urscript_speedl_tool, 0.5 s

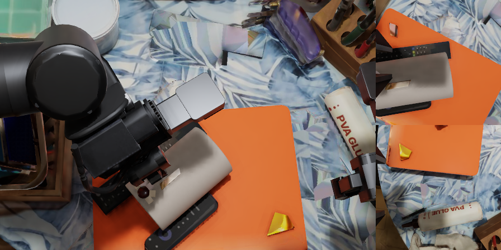R 245 770 113, 0 100 0, 98 0 18, 62. L -57 807 157, 10 99 6, 52 0 -85, 30. Camera 998, 0 97 25, 100 0 0

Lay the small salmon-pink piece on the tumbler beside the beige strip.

speedl(in_tool([0.000, 0.000, 0.000, 0.00, 0.00, 0.00]), a=5) # right
rq_move(107) # right
speedl(in_tool([-0.038, -0.100, 0.067, -0.05, 0.01, 0.42]), a=5) # left
rq_move(158) # left
